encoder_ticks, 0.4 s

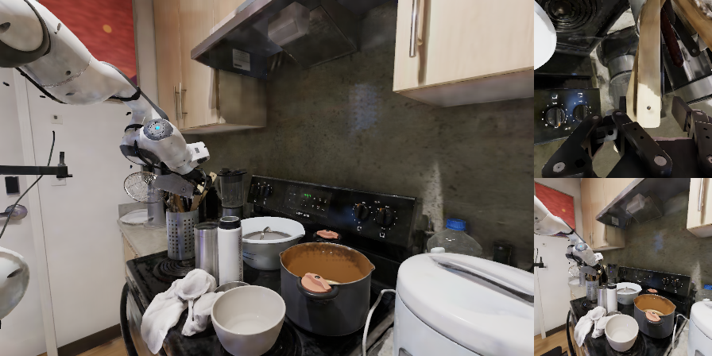R joints 44 -2 -2 -126 92 178 -79, 543 385 270, 59 59 -56, -57 79 23, 55. Camera 159 -478 409, 64 76 -12, 77 -64 0
2552,2029,2022,614,3089,4069,1147,55

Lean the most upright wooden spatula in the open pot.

2556,2039,2018,624,3092,4070,1142,56
